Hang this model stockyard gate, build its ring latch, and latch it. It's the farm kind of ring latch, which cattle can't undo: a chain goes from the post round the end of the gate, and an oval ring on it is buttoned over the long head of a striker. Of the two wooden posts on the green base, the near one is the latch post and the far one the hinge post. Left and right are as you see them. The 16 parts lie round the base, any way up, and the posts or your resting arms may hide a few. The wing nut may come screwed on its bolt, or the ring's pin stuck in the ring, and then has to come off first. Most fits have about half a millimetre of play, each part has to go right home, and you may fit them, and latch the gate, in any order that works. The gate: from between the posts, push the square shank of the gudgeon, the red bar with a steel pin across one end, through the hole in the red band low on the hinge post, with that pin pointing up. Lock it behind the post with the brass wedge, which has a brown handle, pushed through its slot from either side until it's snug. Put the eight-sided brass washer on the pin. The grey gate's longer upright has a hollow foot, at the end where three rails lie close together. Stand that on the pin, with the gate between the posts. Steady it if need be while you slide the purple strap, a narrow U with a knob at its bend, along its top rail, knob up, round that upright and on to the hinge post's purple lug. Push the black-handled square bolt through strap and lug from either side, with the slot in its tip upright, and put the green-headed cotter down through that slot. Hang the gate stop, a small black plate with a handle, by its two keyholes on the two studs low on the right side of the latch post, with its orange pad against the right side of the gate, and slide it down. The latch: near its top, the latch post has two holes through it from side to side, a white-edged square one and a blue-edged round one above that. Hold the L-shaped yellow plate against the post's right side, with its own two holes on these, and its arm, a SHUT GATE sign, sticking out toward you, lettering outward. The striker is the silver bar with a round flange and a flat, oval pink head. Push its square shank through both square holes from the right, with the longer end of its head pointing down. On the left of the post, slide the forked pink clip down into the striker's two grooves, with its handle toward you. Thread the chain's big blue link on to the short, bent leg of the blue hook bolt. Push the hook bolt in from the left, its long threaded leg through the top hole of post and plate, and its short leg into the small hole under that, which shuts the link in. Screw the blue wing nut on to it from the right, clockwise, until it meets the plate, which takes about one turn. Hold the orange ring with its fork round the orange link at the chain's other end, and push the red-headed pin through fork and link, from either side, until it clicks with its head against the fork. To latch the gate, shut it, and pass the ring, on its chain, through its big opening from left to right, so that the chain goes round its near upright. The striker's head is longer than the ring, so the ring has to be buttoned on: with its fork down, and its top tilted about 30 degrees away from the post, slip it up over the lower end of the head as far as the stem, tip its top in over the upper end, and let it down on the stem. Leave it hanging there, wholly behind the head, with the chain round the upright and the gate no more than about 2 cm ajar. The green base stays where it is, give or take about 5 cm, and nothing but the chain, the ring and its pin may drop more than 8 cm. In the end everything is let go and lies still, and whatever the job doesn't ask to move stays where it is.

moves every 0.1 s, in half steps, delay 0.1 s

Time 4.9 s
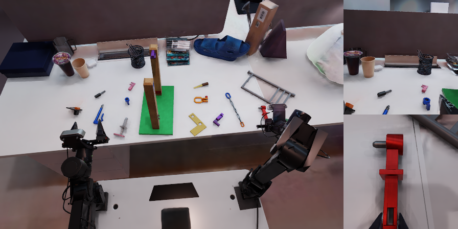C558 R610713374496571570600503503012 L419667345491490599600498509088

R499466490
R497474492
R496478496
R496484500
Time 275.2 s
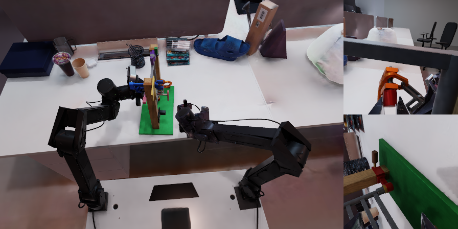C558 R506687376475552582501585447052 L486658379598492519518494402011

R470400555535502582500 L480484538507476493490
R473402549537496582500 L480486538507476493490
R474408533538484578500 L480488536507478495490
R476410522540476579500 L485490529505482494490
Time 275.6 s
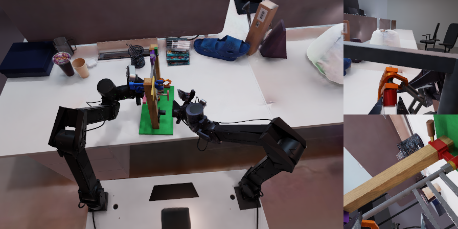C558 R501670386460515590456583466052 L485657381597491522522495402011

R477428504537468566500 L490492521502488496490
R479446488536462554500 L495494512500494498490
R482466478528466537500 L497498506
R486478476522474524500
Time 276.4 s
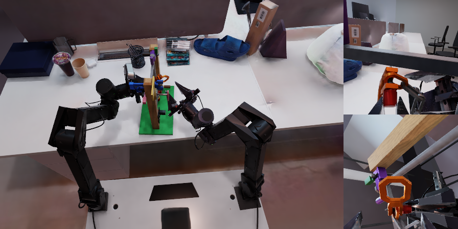C558 R495658386442470575429564471052 L484656384595489528527496404011

R498498496
R498498496
hold
hold
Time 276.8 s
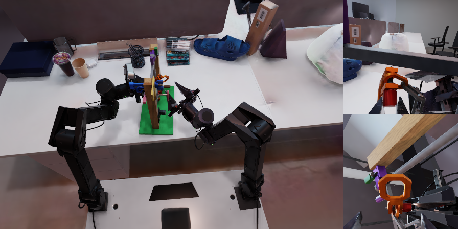C558 R495658386441469575429564470052 L484656384595489528527496404011

hold
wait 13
R486494519506496505500
R470488537511490507500
R468486539511488509500
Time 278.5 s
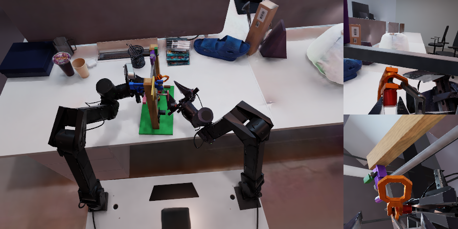C558 R493657388440466573429564471052 L484656384595489528527496404011

R471486531511490509500
R478486522509494509500
R484488516507496509500
R491490509503498506500
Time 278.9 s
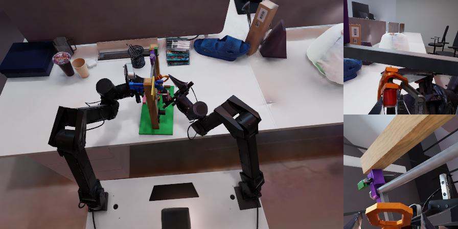C558 R488654394439458567427562472052 L484656384595489528527496404011

R495494506
R498496502500500502460
R498500502498500500460
R498500502498500500461
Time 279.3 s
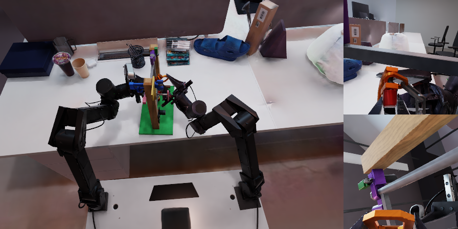C558 R487653394439456566426562472039 L484656384595489528527496404011

R498500502498500500462
R500500502498500500462
hold
hold
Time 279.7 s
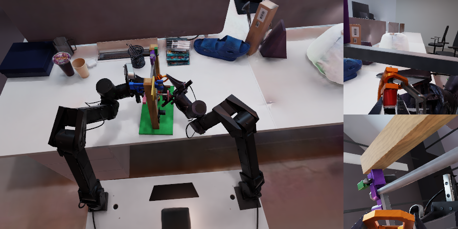C558 R487653394439457566426562472039 L484656384595489528528496404011

hold
hold
hold
hold
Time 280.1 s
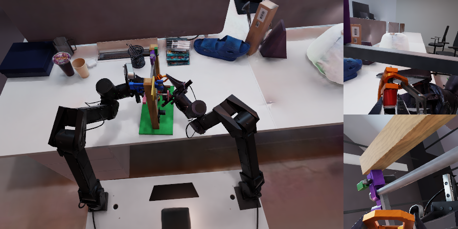C558 R487653394439457566427562472039 L484656384595489528528496404011

L500500500500500500514
L498500500500500500512
L498500500500500500509
hold
L487502495
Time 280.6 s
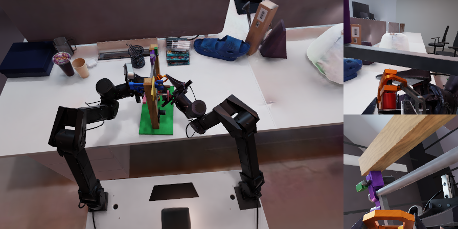C558 R487654395438458566427562471039 L484656384595489528528496404022

L471504491
L448508482
L434508475
L435508473498502500500
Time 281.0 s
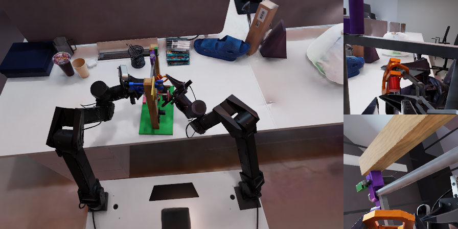C558 R487654394438458566427562471039 L476657383595489529529495404022

L440506474
L456504479
L469506485
L487508491
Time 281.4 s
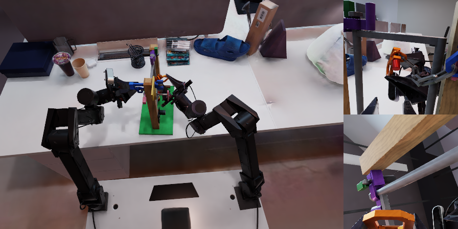C558 R487654394438457566427562471039 L465657379595488529529496404022

L497506494
L500506496
L500506498
L500506498
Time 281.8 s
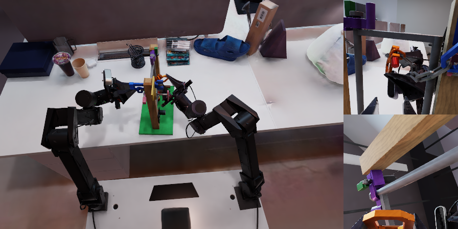C558 R487654394438457566427562471039 L464658379595488529528496404022

L500506498
L500504500
hold
hold
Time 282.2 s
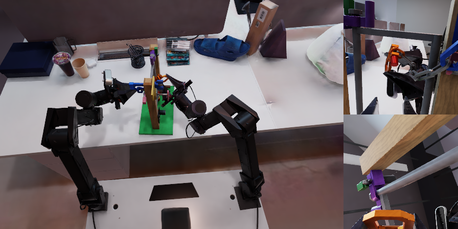C558 R487654394439457566427562472039 L464658378595489528528495404022

hold
R499498490516504484490
R498496480534506467490
R501498472551508451490
R503500472560508444490
R505502474566510445490
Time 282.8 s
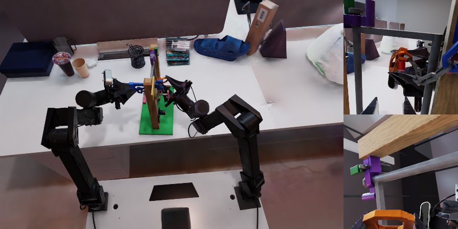C558 R487652390430457557444582494039 L464658378595489528528495404022

R506506479568510447490
R508510481570510449490
R514512483572510451490
R516516482573508454490
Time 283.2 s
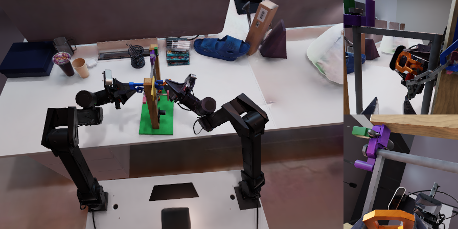C558 R488652385420458544468590529039 L464658378595489528528495404022

R514518479575508456490
R511520473577506460490
R513528475574506462490
R510532467576506464490
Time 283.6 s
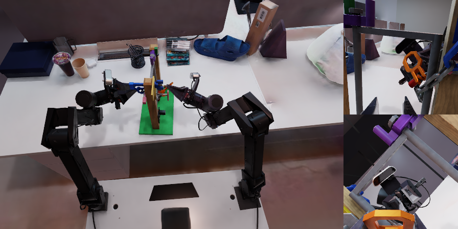C558 R490653380412462527490571570039 L464658378595489528528495404022

R507530456580502466490
R500524444580500470490
R499518438579498476490
R496518445562496483490
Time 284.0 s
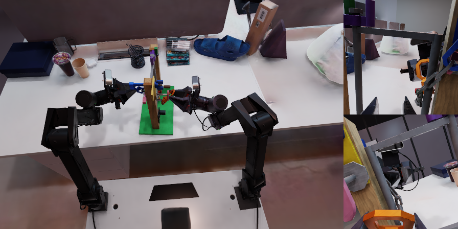C558 R491657370405470511501530595039 L464658378595489528528495404022

R493518453548496487490
R489508473527498495490
R483500486512498499490
R488500497
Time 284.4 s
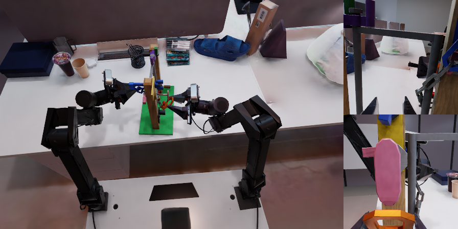C558 R490658362404473501500502600039 L464658378595489528528495404022

R496504504
R497506506
R498506504
R500508504
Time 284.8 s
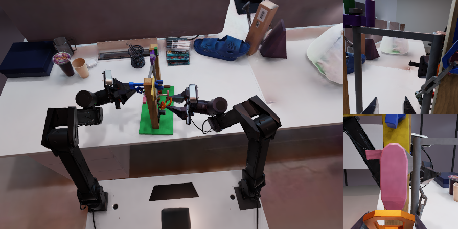C558 R489658361404473499499500600039 L464658378595489528528495404022

R500508504
R498508504
R498506504
R500504502
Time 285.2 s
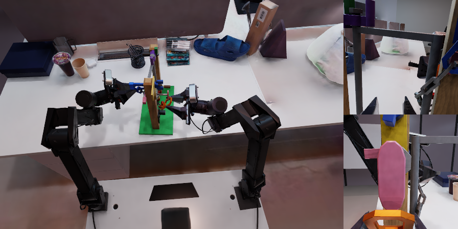C558 R489658361404473500500501600039 L464658378595489528528495404022

hold
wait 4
R500496500
R500492500
R500488500
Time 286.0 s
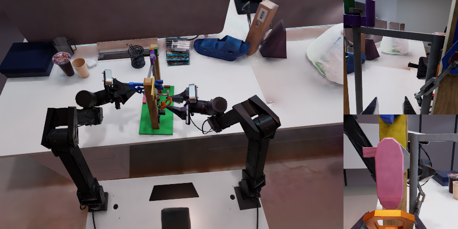C558 R489658362404473500500502600039 L464658378595489528528495404022

R502484500
R502474500
R502468500
R502462500
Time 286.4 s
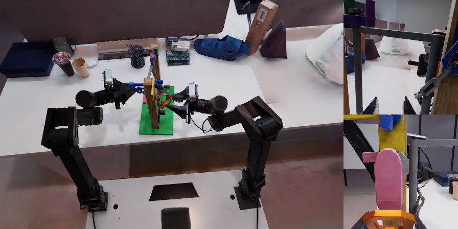C558 R489656362404473501500502600039 L464658378595489528528495404022

R502464500
R502464498
R502466498
R502468498
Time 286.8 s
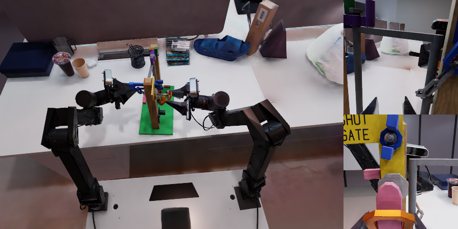C558 R489649362404473501500502600039 L464658378595489528528495404022

R502468500
R498478500499500488490
R496488500499500474490
R496496498499500468490
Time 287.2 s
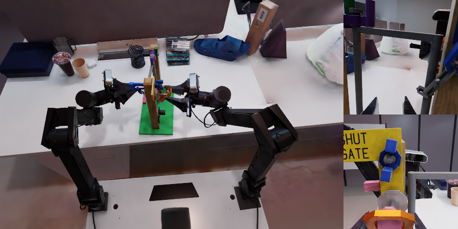C558 R489645362403478501501503600039 L464658378595489528528495404022

R496504498499500468490
R490506497500498480490
R484506496501498492490
R482500496
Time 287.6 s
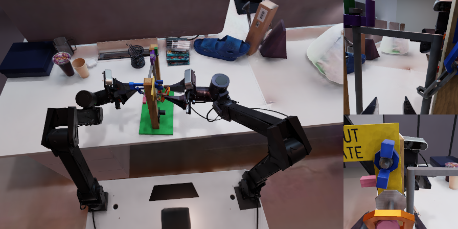C558 R487645362400493502502503600039 L464658378595489528528495404022

R482496498
R486502499501498490490
R488508499502498482490
R490516497501498476490
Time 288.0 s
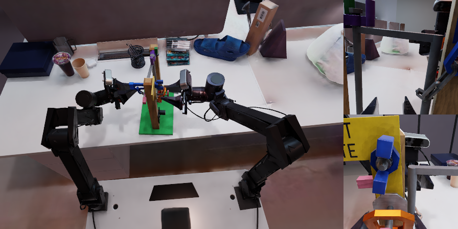C558 R484647363400497502502503600039 L464658378595489528528495404022

R492518495501498476490
R495514493500496480490
R495510493502496484490
R497502492503496490490
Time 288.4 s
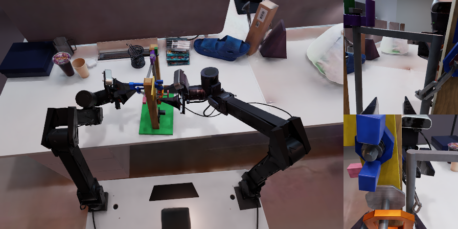C558 R483651363401512502503504600039 L464658378595489528528495404022

R499498492
R499496494
R499494494
R499494494
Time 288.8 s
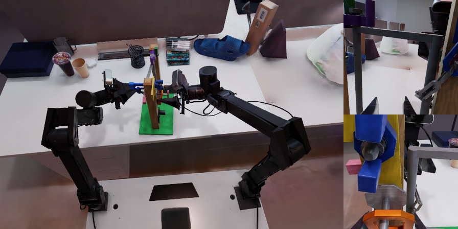C558 R482651363401515502503502600039 L464658378595489528528495404022

R499496494
R501496494
R501494494
R501496494
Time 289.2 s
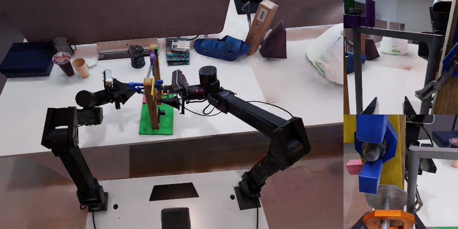C558 R482651363401515502502503600039 L464658378595489528528495404022

R500496496
R500496498
hold
hold
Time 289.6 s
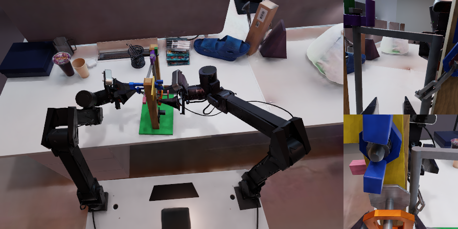C558 R482651362401515501501503600039 L464658378595489528528495404022

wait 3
R500500500500500502514
R500500500500500502513
R502500500500502500511
R502506502
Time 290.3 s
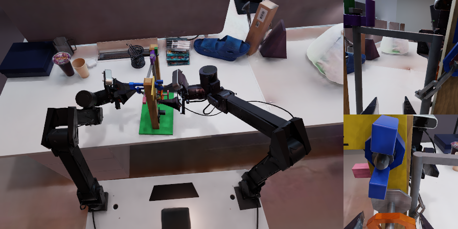C558 R482650362401513500501501600050 L464658378595489528528495404022

R502508502
R502508502
R514502501
R524498503
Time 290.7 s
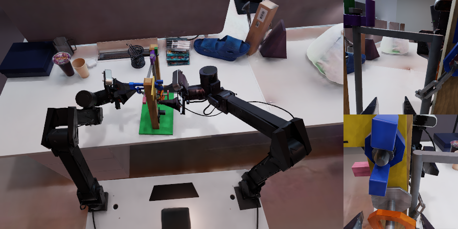C558 R483651362401514501502502600050 L464658378595489528528495404022

R542494500
R553492496
R553492494
R545494493
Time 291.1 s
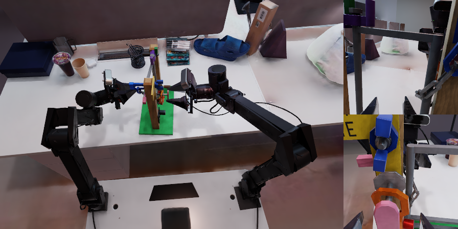C558 R491649363401514503503503600050 L464658378595489528528495404022

R533496493
R525496495
R515498496
R506500497
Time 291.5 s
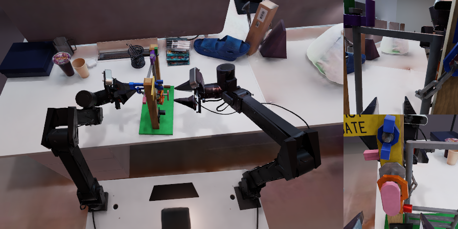C558 R497648362401514502503503600050 L464658378595489528528495404022

R500500496
hold
hold
hold
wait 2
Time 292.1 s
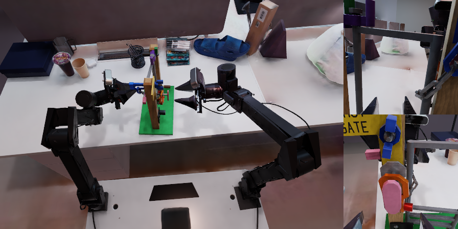C558 R497648362401514502502502600050 L464658378595489528528495404022

hold
hold
L508526505500490504496
L517550510499482506500
L526578521500472520489
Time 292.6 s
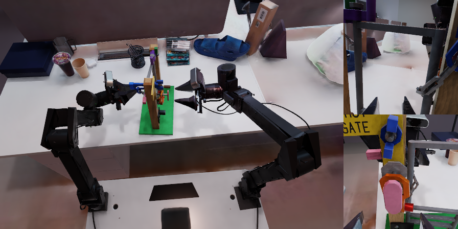C558 R497648362401514501502502600050 L465661379595490531531494405020

L527594529503468532491
L523590527503474543493
L518582520501482544500
L517550508503492532500
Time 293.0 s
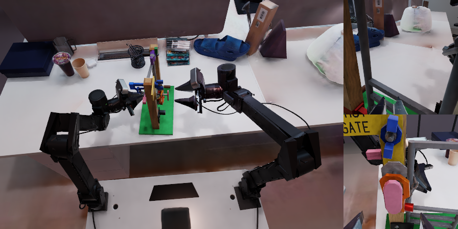C558 R497648362401514501502502600050 L470678383588509546546500411007

L520530502502498522500
L525508497503500510500
L529498495
L529496493
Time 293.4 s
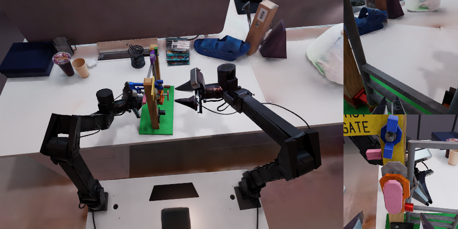C558 R497648362401514501502502600050 L473684383585520548548506413005

L527494493
L492494495504500500507
L460494496502500500507
L444494496502502500513
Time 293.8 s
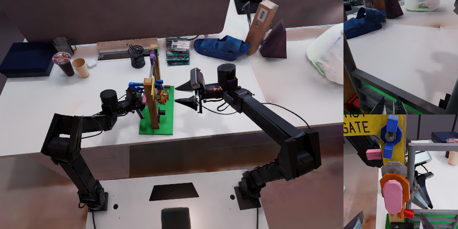C558 R497648362401514501502502600050 L475684383585521549549507413009

L446496494502504500509
L461498492502506498509
L473494493502506498505
L491494493
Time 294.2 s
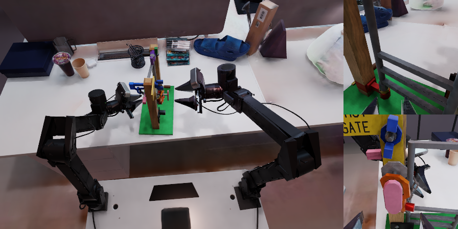C558 R497648362401514501502502600051 L464684383584520550550506413023

L501496494
L502496496
L502494496
L502496496
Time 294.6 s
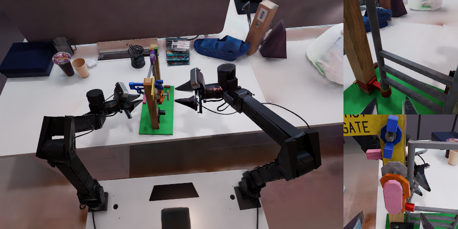C558 R497648362401514501502502600051 L463684383585520549549506413024

L502496496
hold
hold
hold
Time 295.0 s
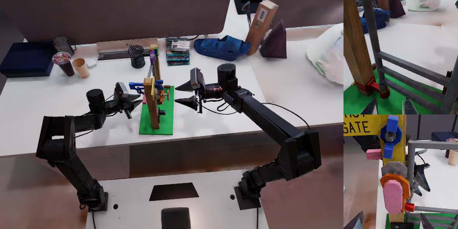C558 R497648362401514501502502600051 L464683383585520548548507412024

hold
hold
hold
hold
